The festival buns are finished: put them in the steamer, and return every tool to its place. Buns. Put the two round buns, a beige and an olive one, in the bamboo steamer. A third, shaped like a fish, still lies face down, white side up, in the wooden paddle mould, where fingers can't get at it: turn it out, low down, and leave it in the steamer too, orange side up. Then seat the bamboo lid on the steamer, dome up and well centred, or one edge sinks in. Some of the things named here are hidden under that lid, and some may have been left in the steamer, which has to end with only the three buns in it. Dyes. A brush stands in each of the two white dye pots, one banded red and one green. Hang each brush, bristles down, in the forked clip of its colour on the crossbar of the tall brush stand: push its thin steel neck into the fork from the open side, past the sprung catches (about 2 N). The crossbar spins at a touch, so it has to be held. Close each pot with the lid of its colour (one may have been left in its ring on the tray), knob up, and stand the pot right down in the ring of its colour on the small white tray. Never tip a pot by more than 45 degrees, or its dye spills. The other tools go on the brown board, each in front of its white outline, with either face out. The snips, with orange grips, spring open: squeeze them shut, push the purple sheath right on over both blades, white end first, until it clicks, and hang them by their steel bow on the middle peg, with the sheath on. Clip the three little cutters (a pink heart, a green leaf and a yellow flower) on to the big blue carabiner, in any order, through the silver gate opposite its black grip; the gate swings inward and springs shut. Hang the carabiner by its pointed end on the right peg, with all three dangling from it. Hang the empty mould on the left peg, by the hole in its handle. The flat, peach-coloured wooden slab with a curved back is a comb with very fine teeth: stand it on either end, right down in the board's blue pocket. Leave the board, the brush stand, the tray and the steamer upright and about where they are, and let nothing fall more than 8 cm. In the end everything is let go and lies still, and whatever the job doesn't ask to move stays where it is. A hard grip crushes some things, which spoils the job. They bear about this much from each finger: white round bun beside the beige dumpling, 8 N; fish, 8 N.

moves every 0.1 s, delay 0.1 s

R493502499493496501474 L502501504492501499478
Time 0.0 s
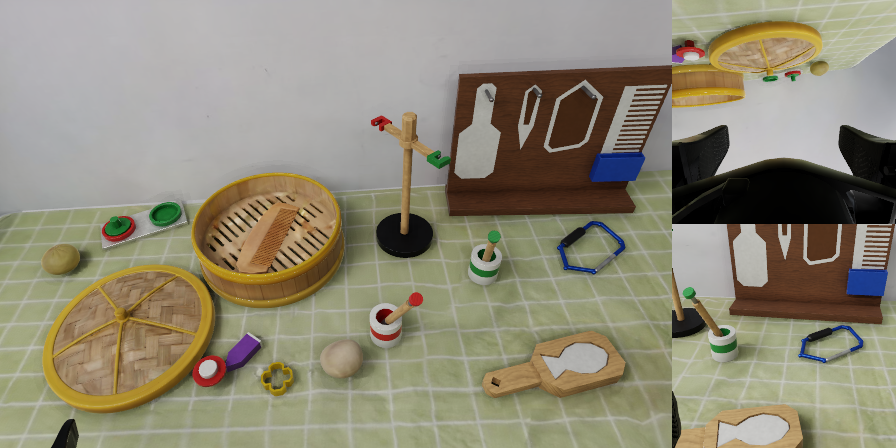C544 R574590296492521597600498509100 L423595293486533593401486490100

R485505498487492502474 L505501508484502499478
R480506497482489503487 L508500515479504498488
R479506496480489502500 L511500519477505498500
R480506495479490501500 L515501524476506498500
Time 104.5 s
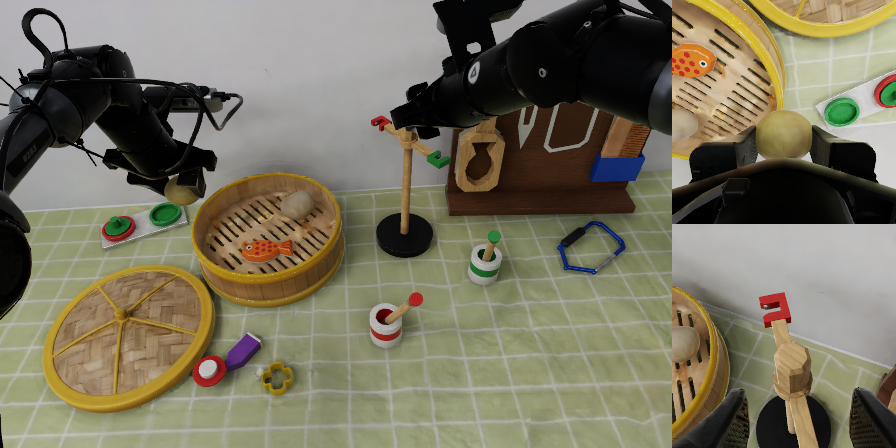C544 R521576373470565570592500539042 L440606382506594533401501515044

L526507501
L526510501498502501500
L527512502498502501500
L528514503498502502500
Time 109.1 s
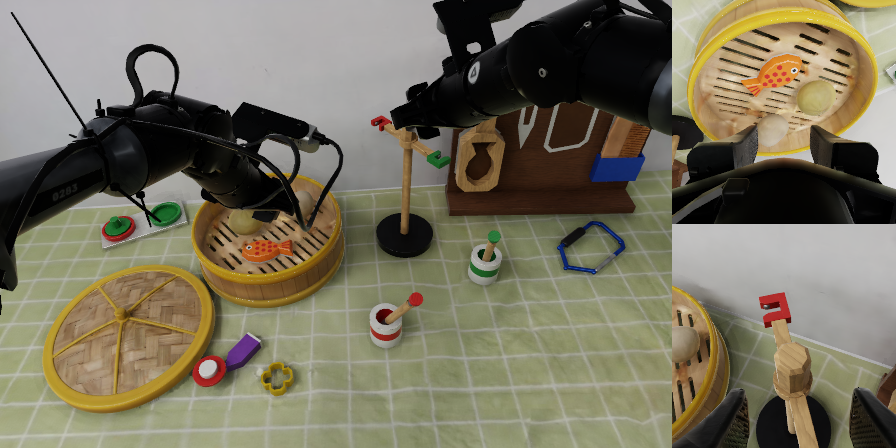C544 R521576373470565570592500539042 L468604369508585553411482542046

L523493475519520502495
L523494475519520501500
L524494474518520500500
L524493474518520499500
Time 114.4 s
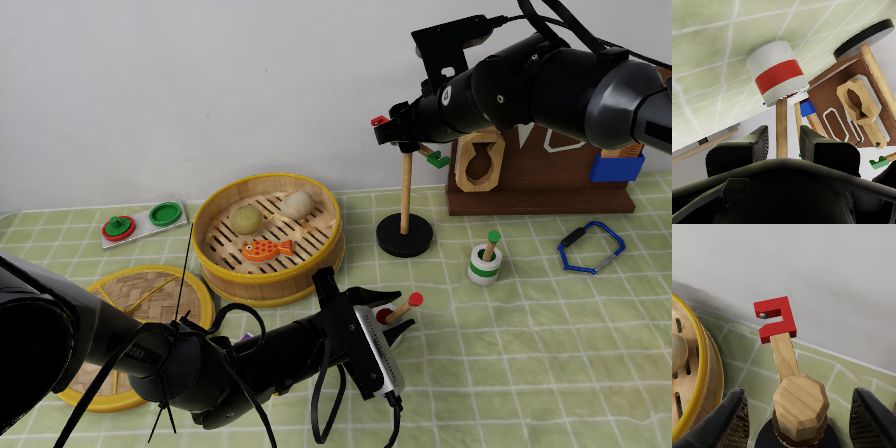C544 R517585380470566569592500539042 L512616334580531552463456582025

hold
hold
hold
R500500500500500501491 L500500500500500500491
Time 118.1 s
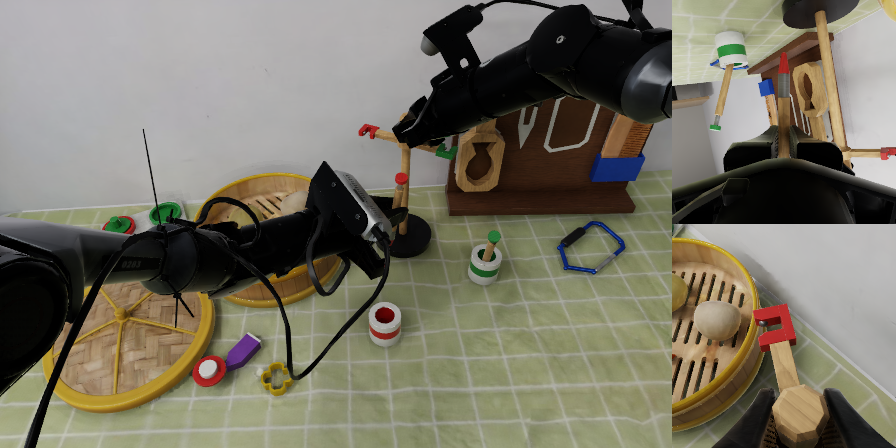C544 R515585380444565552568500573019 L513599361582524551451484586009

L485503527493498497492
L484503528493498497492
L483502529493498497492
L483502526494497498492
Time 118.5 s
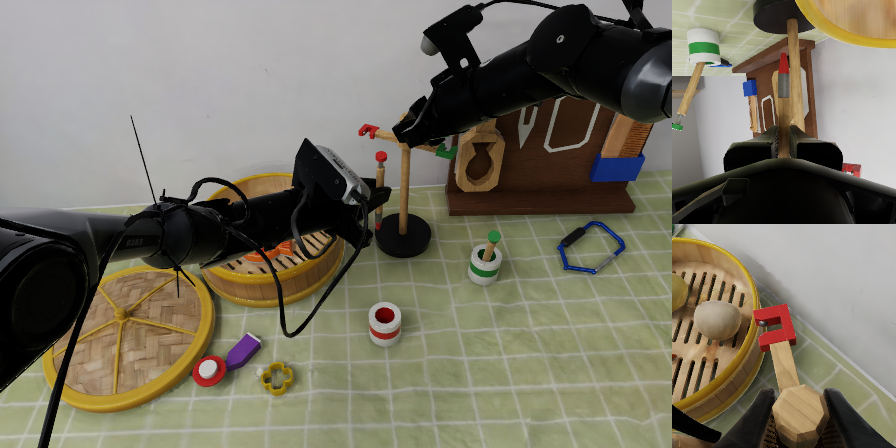C544 R515585380444565552568500573019 L509600370582524552449492585009

L487501521495498498492
L492501518497498499492
L493501516497499500492
L494502514
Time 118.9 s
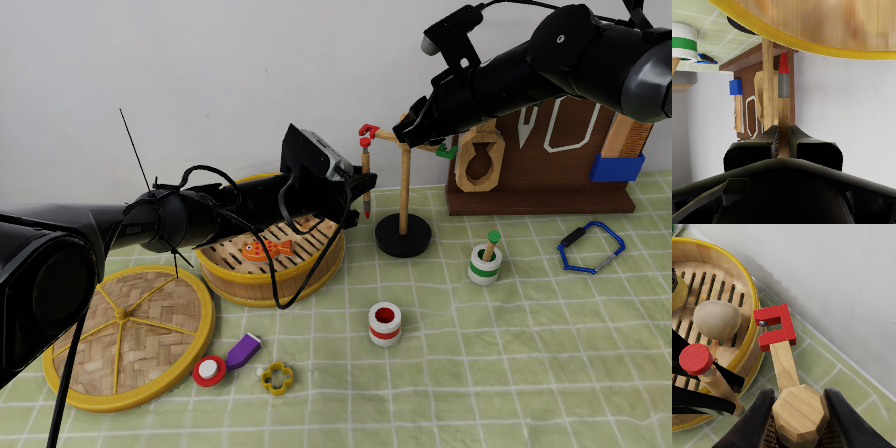C544 R515585380444565552568500573019 L505601378582525552446499584009

L494501512498499500492
L497501510
L499500510
L501500510
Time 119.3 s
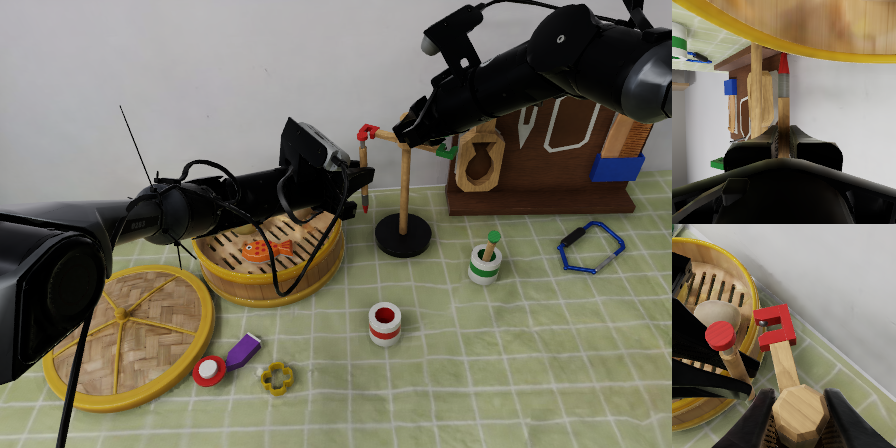C544 R515585380444565552568500573019 L505601381582525552446501584009

L501500509
L500500505
L499500503
hold
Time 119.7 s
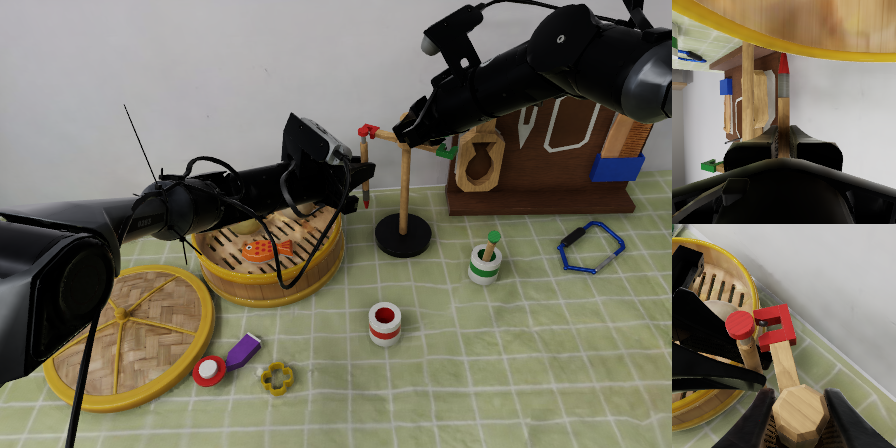C544 R515585380444565552568500573019 L505601384581525552445502584009

hold
L500500502
L500499503
L501499504
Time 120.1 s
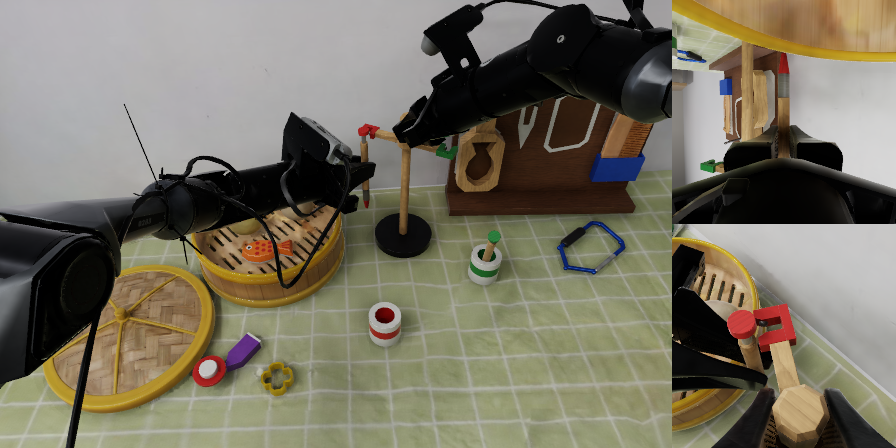C544 R515585380444565552568500573019 L505601384581525553445501584009

L501500504
L502500505
L503500506
L503500506
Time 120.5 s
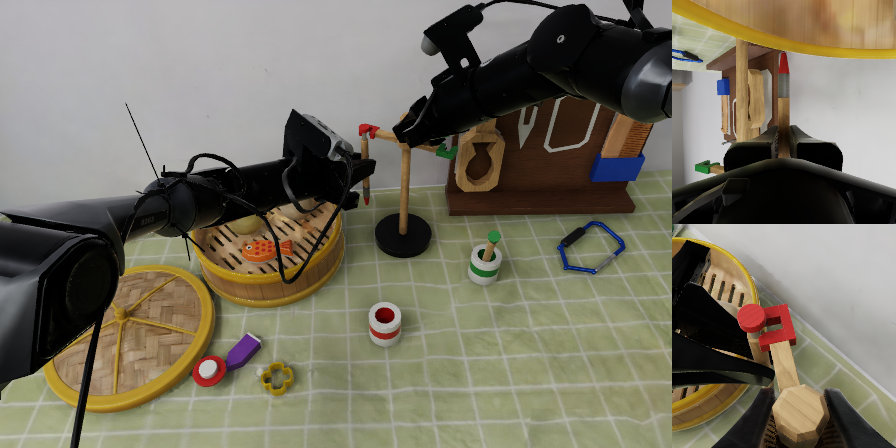C544 R516585380444565552568500573019 L506601385581526553445501584009

L504500507
L503500508
L502500509
L501500506
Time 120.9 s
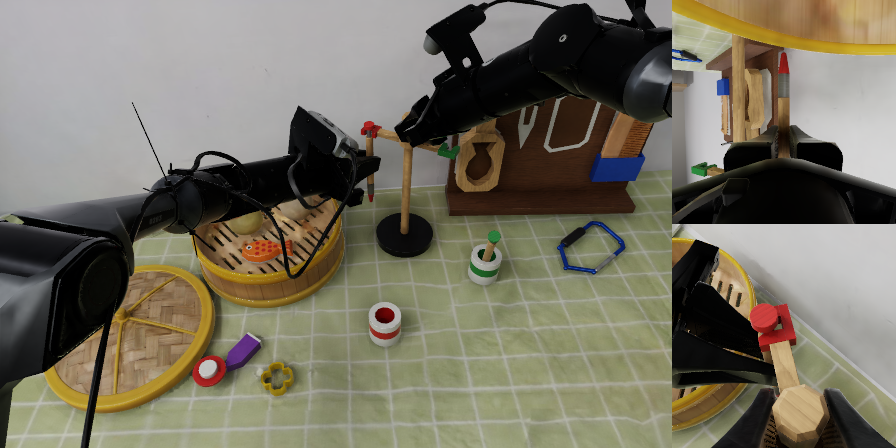C544 R516585381444565552568501573019 L507601387582525552446501584009

L500500503
hold
hold
hold
R500500500500500500519 L499500501500499500526
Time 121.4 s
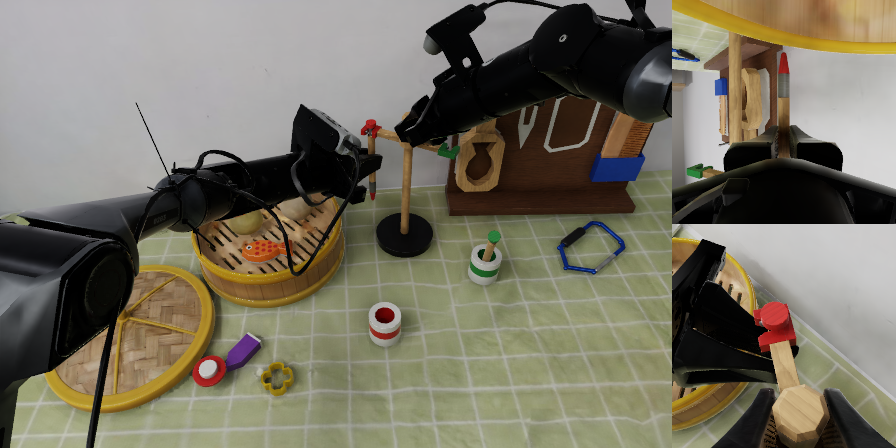C544 R516585381444565552568501573019 L508601388581526552446501584009

R500500500500500500519 L499500501500499500526
R500500500500500500513 L499500501500499500519
R500498502
R500498502
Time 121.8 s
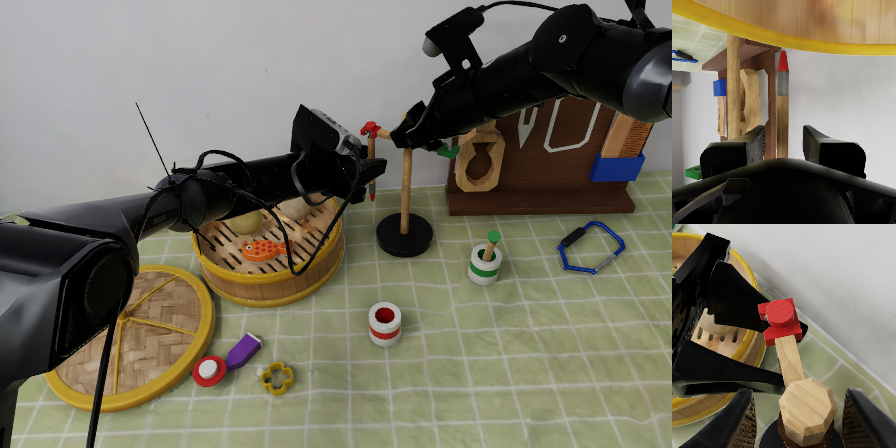C544 R516586380444565551568501574036 L508601388581526553445501584033

R500498502
R500498502
R508488495 L491497494
R515478487 L481495487
R522474477501503499500 L477486483502500500508
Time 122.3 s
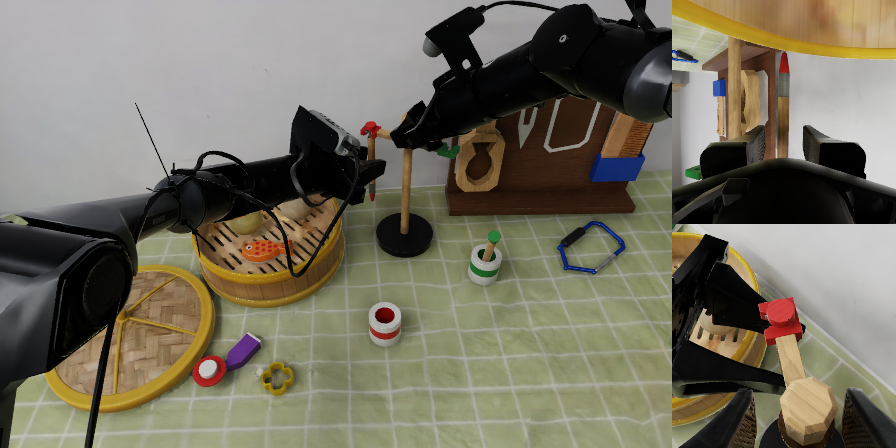C544 R516585379444565551568501574036 L506602387580527553444502583033

R526473470502504499500 L477475483504500499508
R527476467502506498500 L480470483505501498505
R526484466504508498500 L490464487506500497500
R526490465506510498500 L498461490507500497500
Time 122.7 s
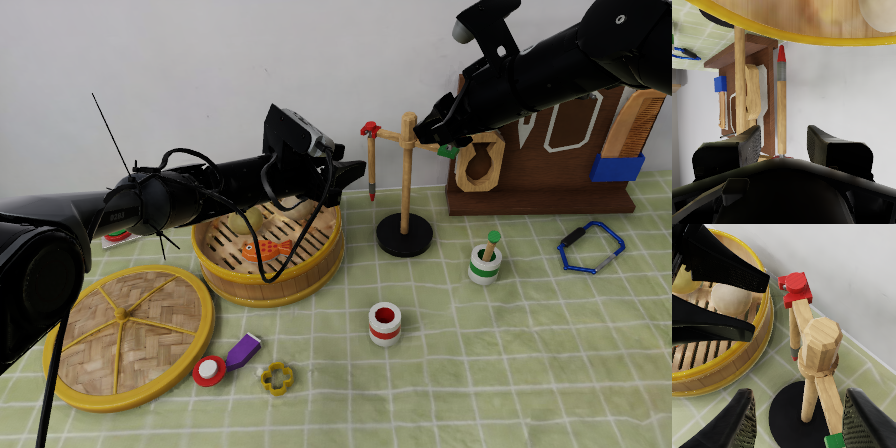C544 R523578369447566553570499572036 L499596383579526555443499582041

R525494463508511497500 L504458493507499497500
R518495475507508498500 L504469495506500497500
R515494474508507499500 L511478491503497497500
R517494470510507499500 L518485487500494497500
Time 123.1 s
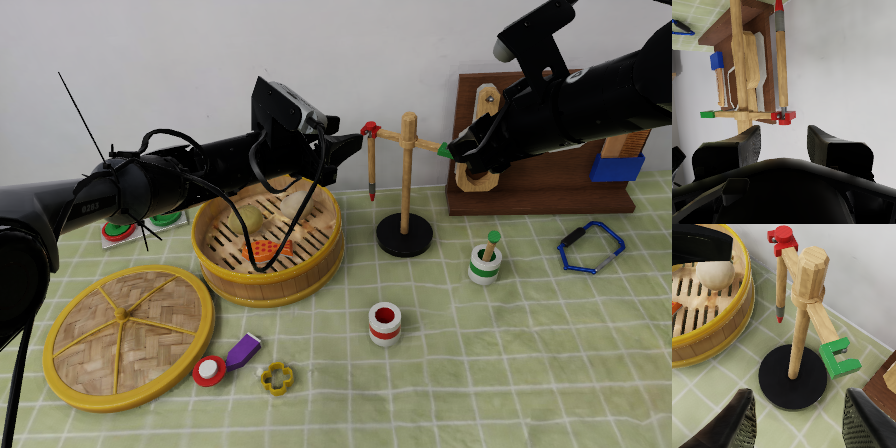C544 R531576359455564562577492564036 L499585381579519558442496581041

R520494464512508499500 L524485484499491497500
R515494475509506499500 L518488488499493498500
R515496475511505500500 L515492490499494498500
R517499471513505500500 L513496491498495499500
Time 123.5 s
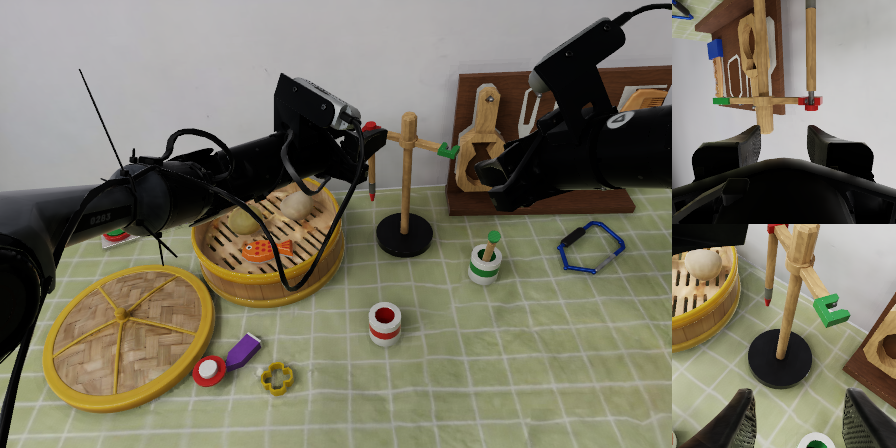C544 R536576349460558571581485557036 L506581377575518564436497577041

R520501465515506499500 L514498490497494499500
R519511471516506499500 L511498492498496499500
R518521479516506498500 L506498495
R516526485515504498500 L502497497
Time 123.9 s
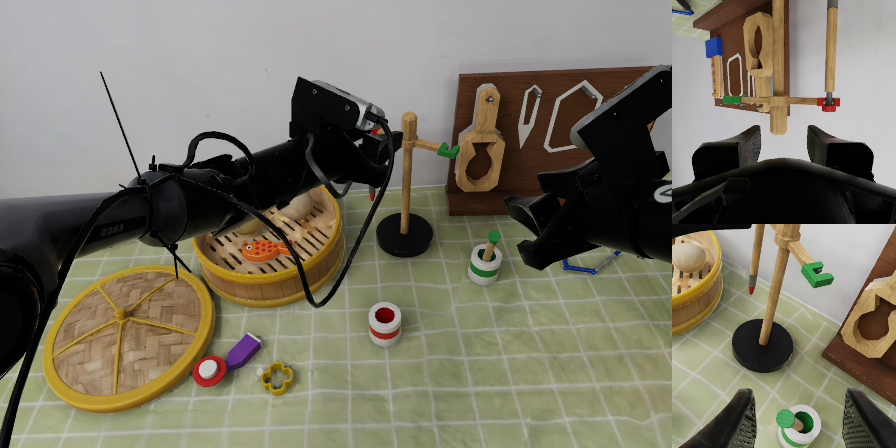C544 R542580338466548581584476549036 L510581374572519567432500573041

R508529495512502499500 L500497498
R502531505509500499500 L499497498
R500535512506501499500 L499497499
R499526509504500499500 L500498499
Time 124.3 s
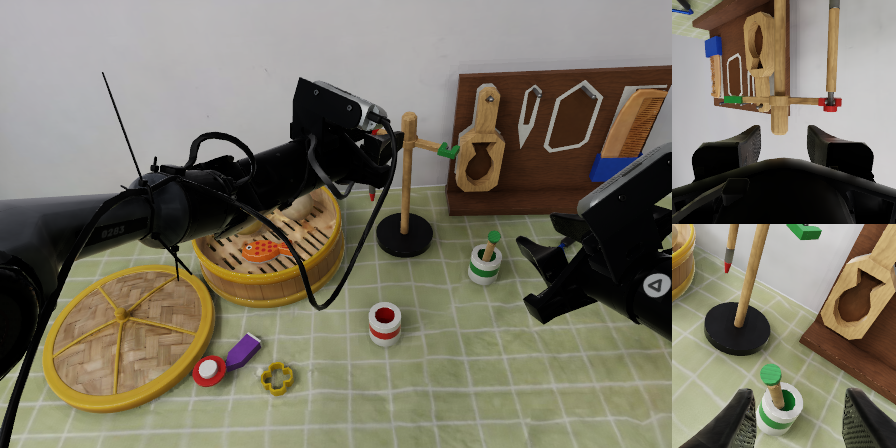C544 R545591337471540587584468543036 L510581374571519568431501572041

R499524510
R499525511
R499527511
R500524509
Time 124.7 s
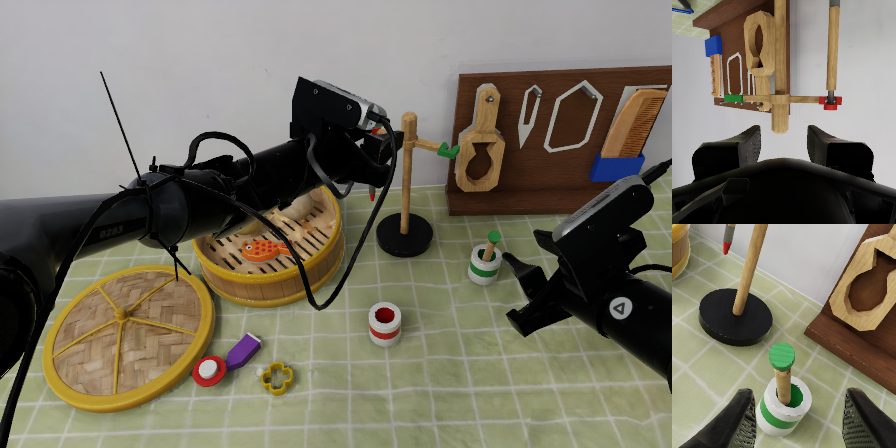C544 R544600341471538588584466543036 L510581374571519568431501572041

R501518507
R501514506501500502500
R501512505
R501510504
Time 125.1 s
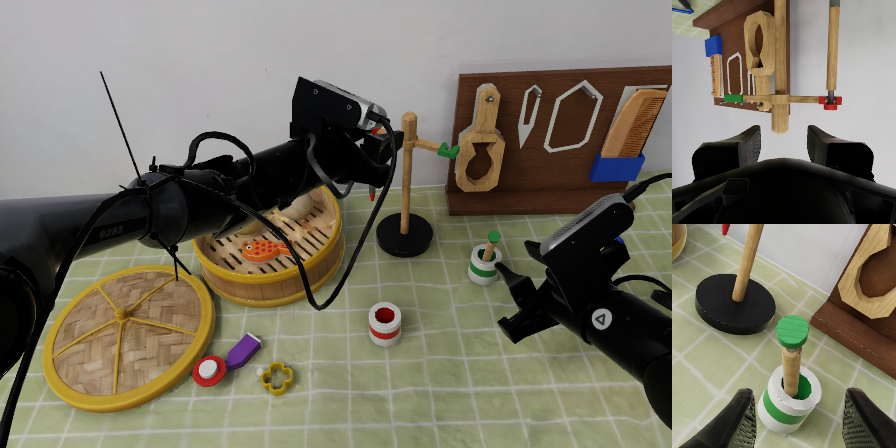C544 R544606343471538588584466543036 L510581374571519568431501572041

R501509503
R501507503
R501507504501500502500
R501507504
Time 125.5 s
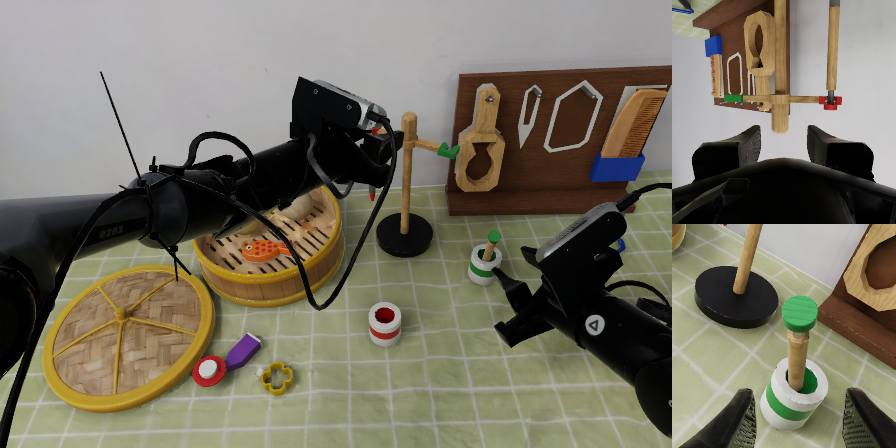C544 R544610344470538588584466543036 L510581374571519568431501572041

R500504503
R500501502
R500499502
R501498502
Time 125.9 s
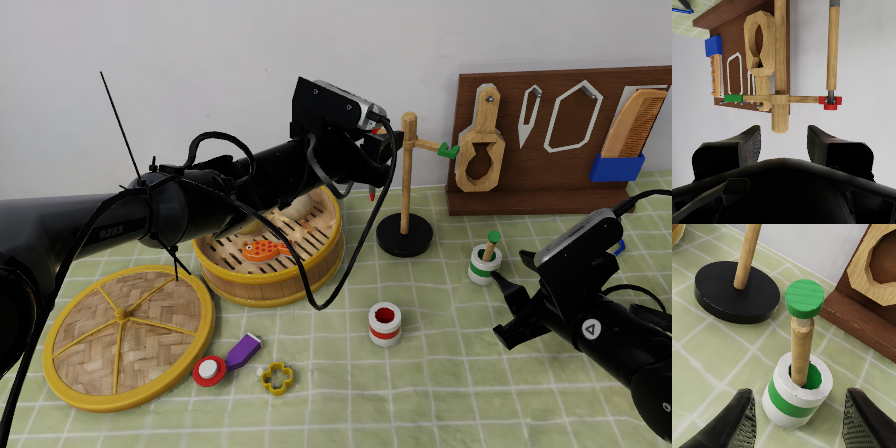C544 R544612345470538588584467543036 L510581374571519568431501572041

R501498502
R501498502
R500499501
hold
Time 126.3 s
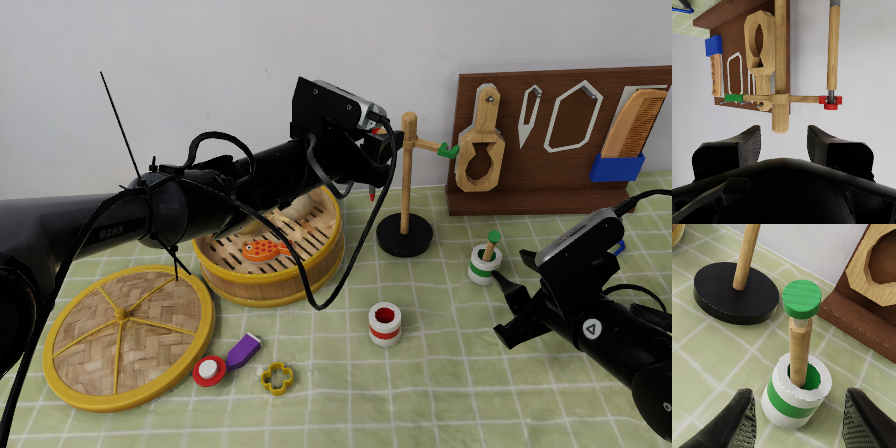C544 R544611345470537588584467543036 L510580374571519568431501572041

hold
hold
hold
R496504512 L506502505
R493507521 L511504510
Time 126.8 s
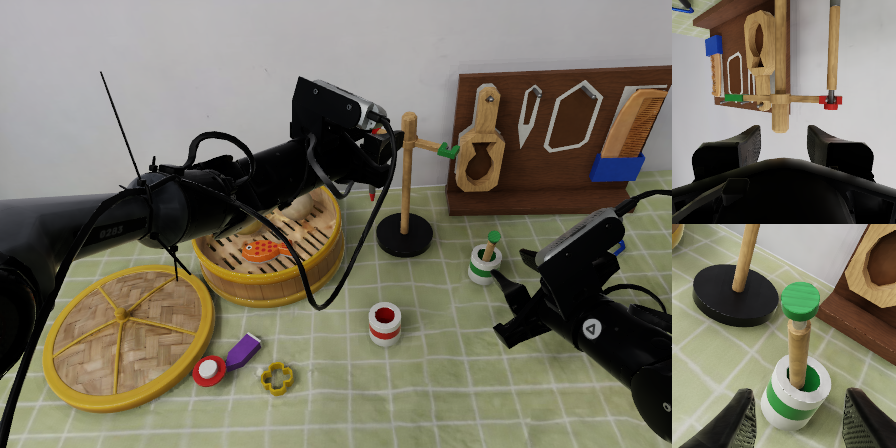C544 R544611345470537588584467543036 L510580374571519568431501572041

R493507520 L511504511
R494508517 L512508512
R495508515499499500500 L511509513
R495508514 L511510513
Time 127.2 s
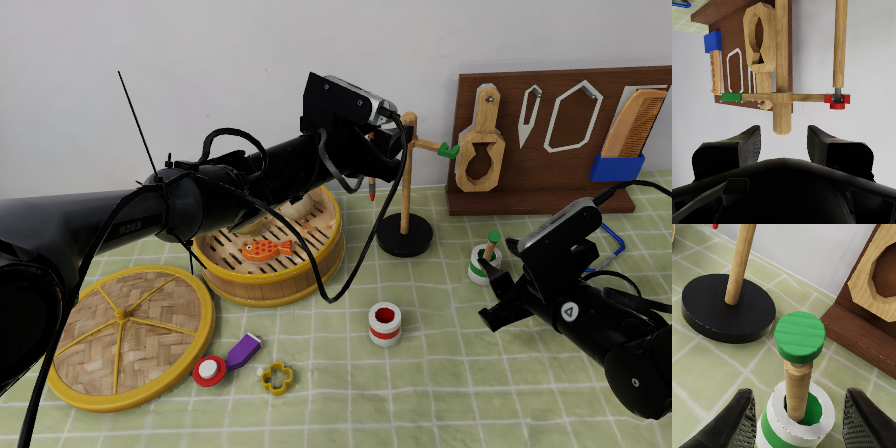C544 R542613352469535588584467542036 L513580377572517567432500573041

R496508512 L509509512
R497507507 L507508509
R499505503 L506508508
R500503501 L506508507
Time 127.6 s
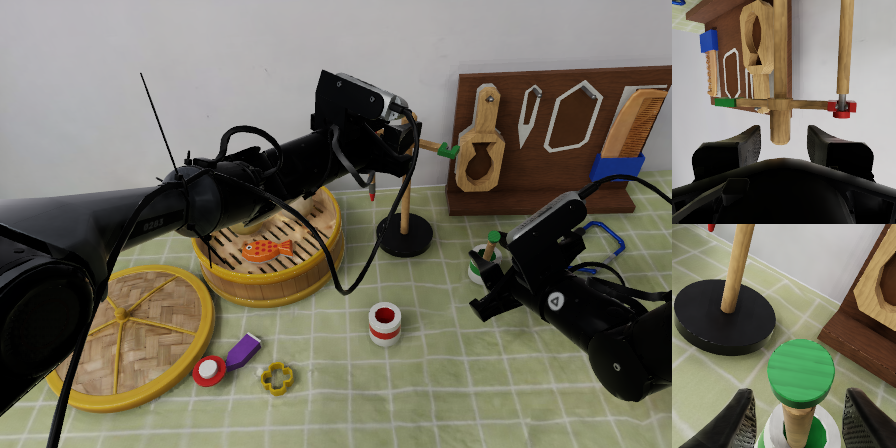C544 R540615356469535588584467543036 L516581380572517568431500573041

R500503500 L507509508
R500503499 L508509508
R500503499 L507509507
R500503499 L505508505
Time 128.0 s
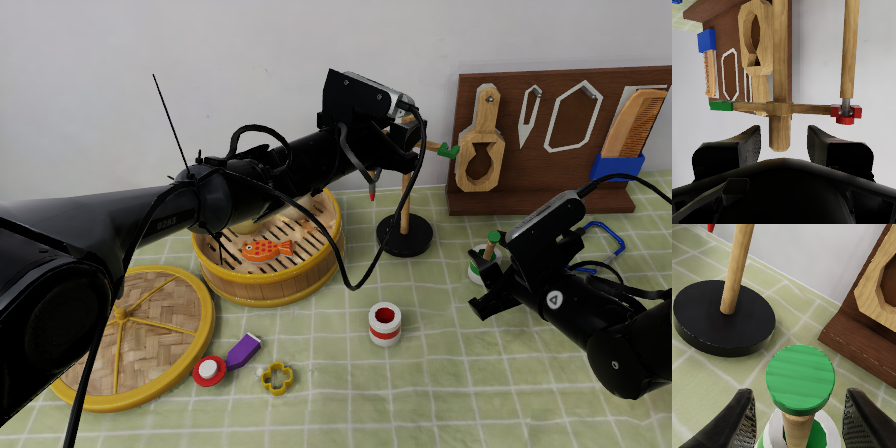C544 R540615356469535588584467543036 L518582381572517568431501573041

R500503499 L503508504
R500502499500500500491 L502507503
R500501500500500500491 L501506502
R500500500500500500489 L501506502
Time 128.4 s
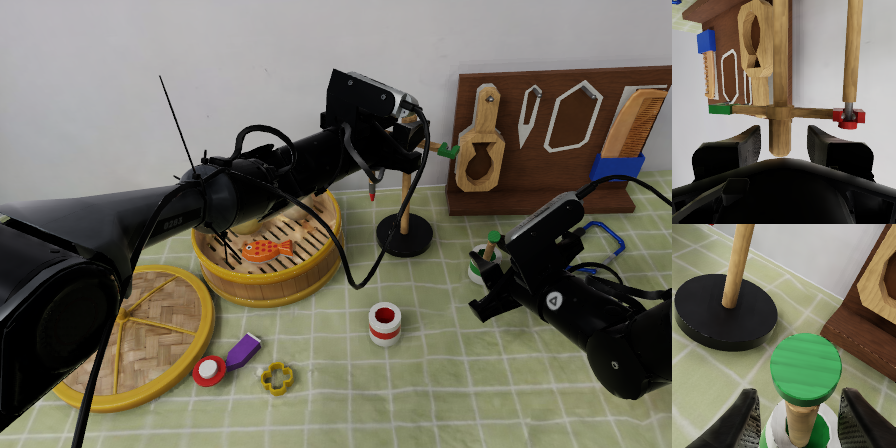C544 R540616356469537588584468543030 L519582382572517568431501573041

R500499500501500500494 L501506502
L501505502
L500504501
hold
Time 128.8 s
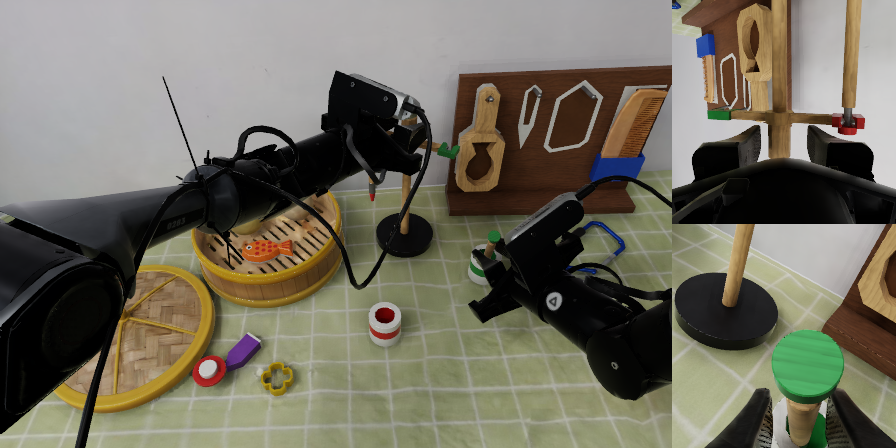C544 R540616356469537588584468543022 L519584382571518568431500572041

hold
R500500500500500500491 L500500500500500500491
R500500499500500500491 L500500500500500500491
R500500499500500500487 L500500500500500500490
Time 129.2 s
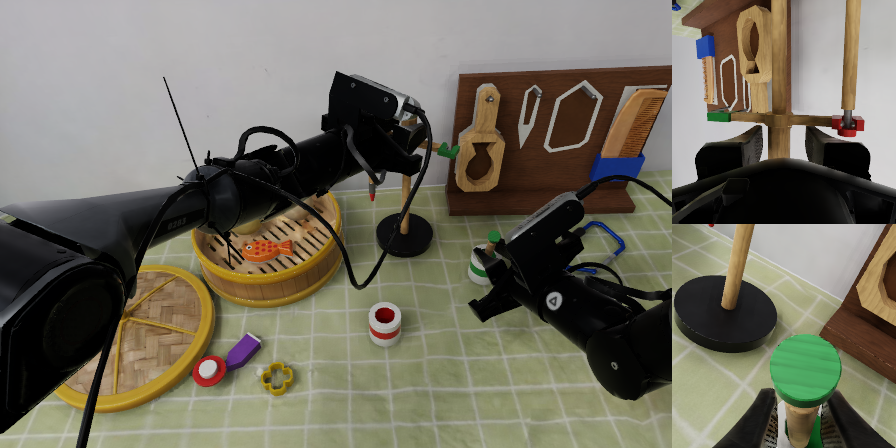C544 R540616356469536588584468543016 L519584382571519568431500572036

R500500499500500500489 L500500500500500500494
R500500499500500500492
R500500500500500500495
R501500500500500500495
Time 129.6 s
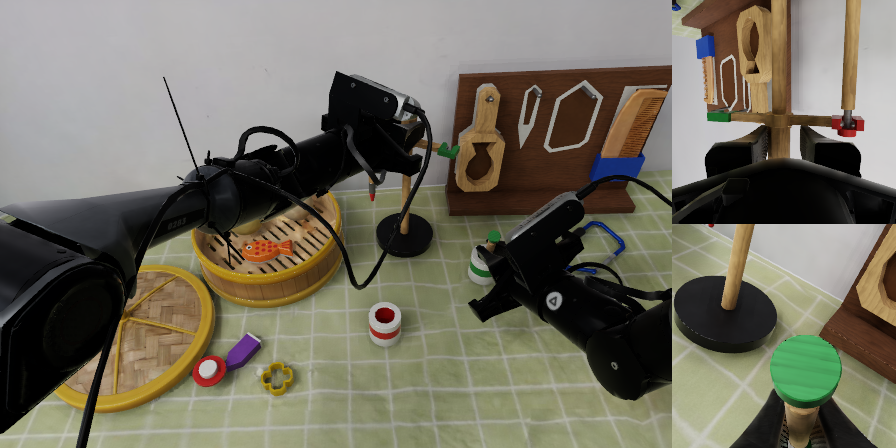C544 R540615356469536588584468543009 L519584382571519568431500572028

hold
L500500500500500500491
L500500500500500500491
L500500501500500500484
L499500501500500500486
L499500501500500500487
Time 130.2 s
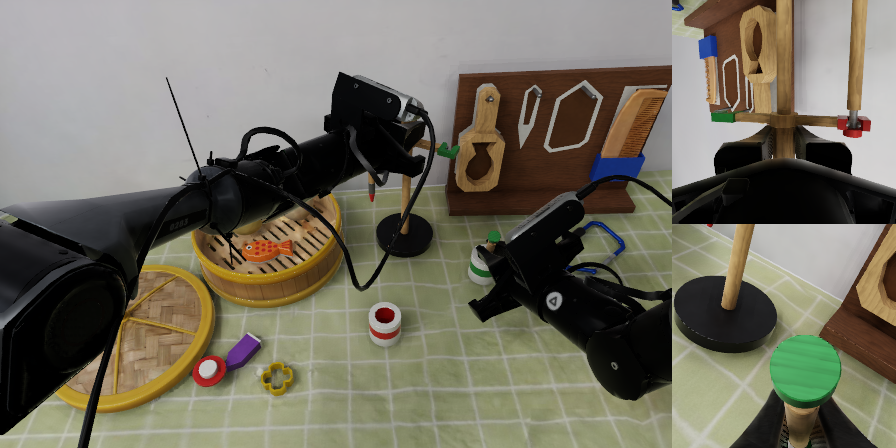C544 R540615356469536588584468543009 L520584382572519567431500573019

L499500501500500500492
L499500501500500500492
L499500501500500500492
hold
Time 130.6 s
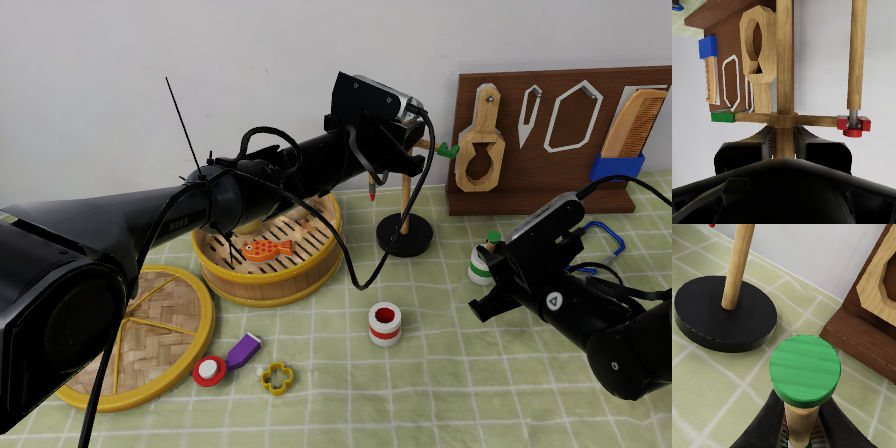C544 R540615356469536588584467543009 L520584382572519567432500573019

hold
hold
R499488497 L499500500500506500490
R498476494 L500500500500512500490
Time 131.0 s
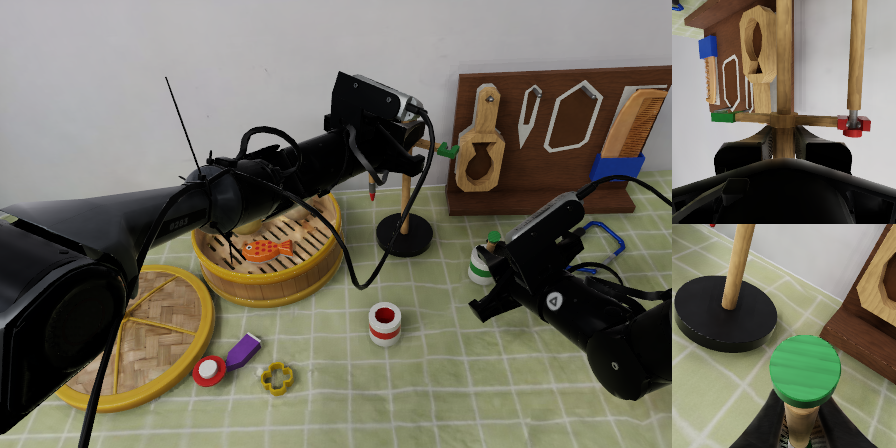C544 R540615356469536588584467543009 L520584382572519567432501573019

R498466492497501498492 L500500499500517500490
R498463491495502495492 L499500498500519500490
R499474493489501491492 L499500497500514500490
R500483496485500488492 L498500498500507500490
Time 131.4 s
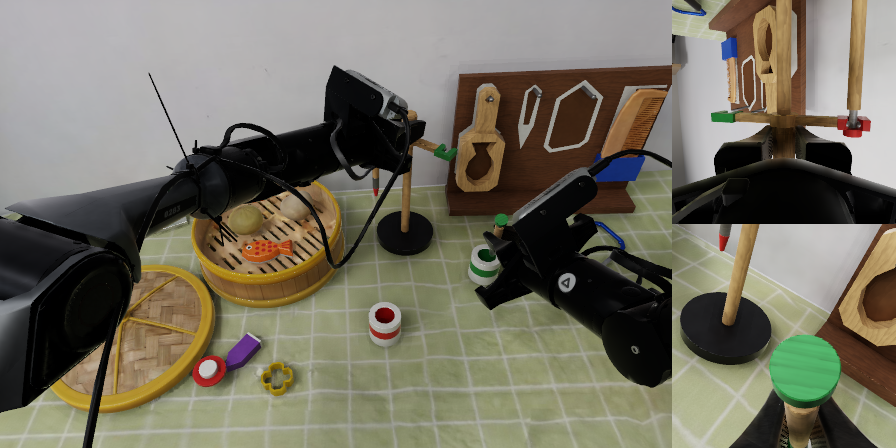C544 R541606354471540587583466543009 L520584382582518554446500584019

R500489499481498490492 L499500499
R499492499478495492492
R496493504477492497492
R496493509477491499492
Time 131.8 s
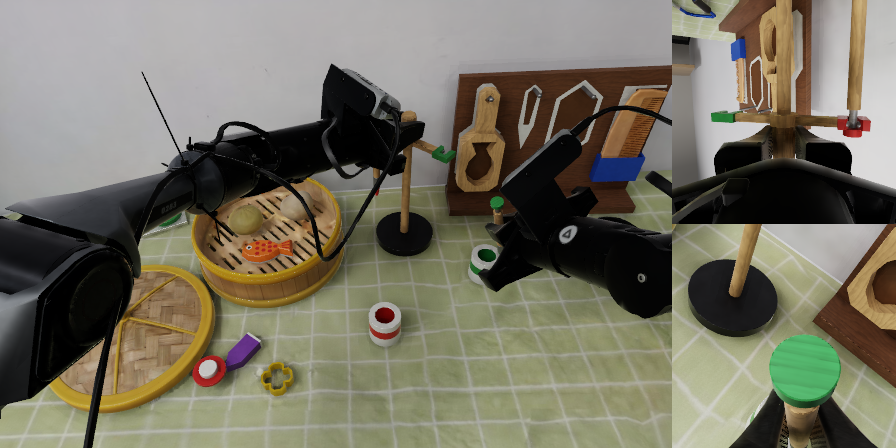C544 R541603354474560576578467552009 L520584382584518550449500586019

R490495521480487504492
R484499530482484508492
R484500523488487507492
R484499524491485509492
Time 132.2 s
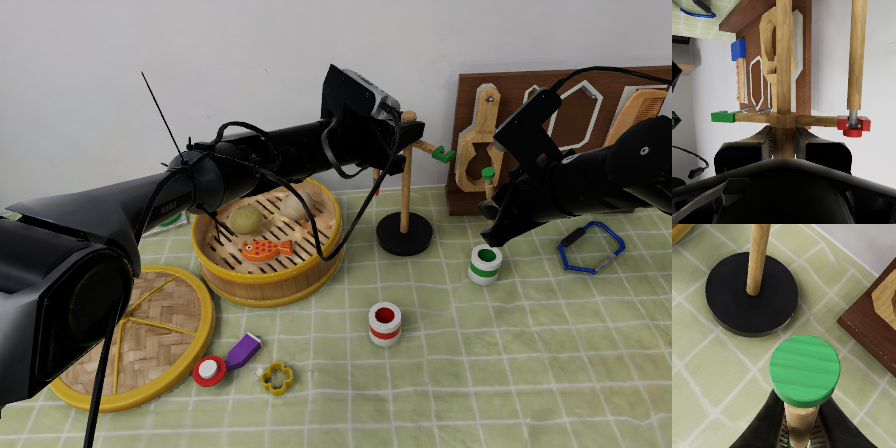C544 R539602361465573559572482566009 L520584382585518550449500586019

R484498526493483510492
R486497521495486509492
R486496519497486509492
R485496517498485509492
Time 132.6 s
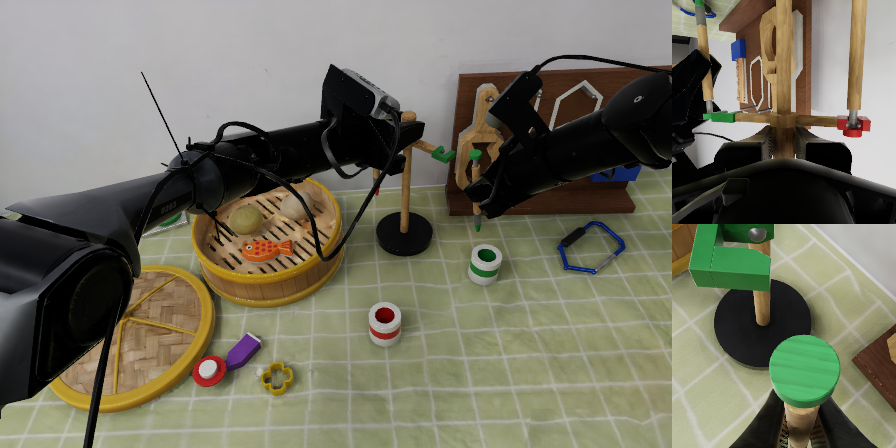C544 R537603370451573548564492577009 L520584382585518550449500586019

R486495518499485510492
R489495510499489507492
R487494506500490507492
R485493504501489507492
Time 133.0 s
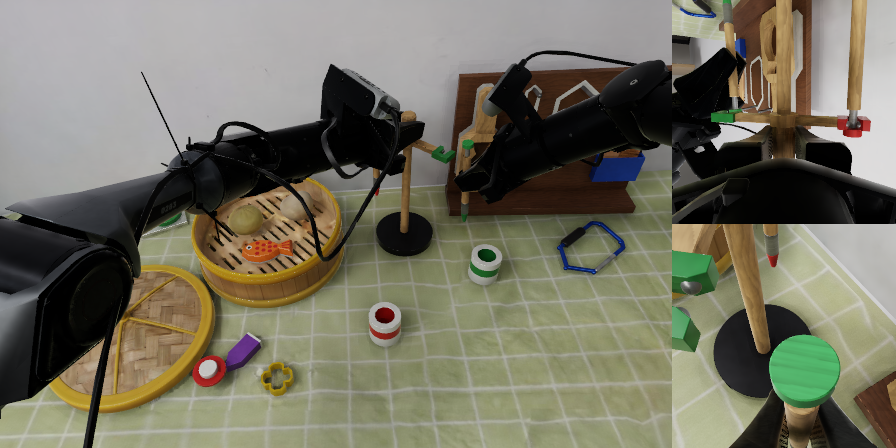C544 R535604376441570540555498584009 L520584382585518550449500586019

R484492504502489508492
R486493502501491507492
R487493498501494505492
R488493494500496504492
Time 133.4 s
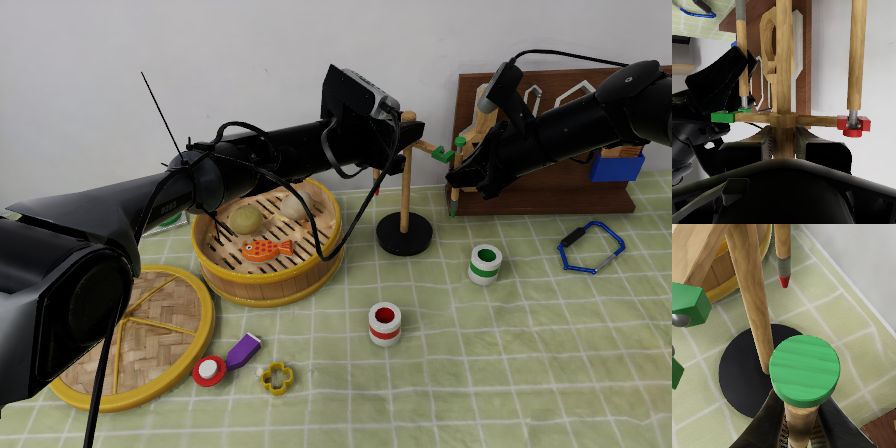C544 R532604378435566536548499588009 L520584382585518550449500586019

R488493492500496503492
R487493491500497503492
R489493492500497502492
R490491494501497502492
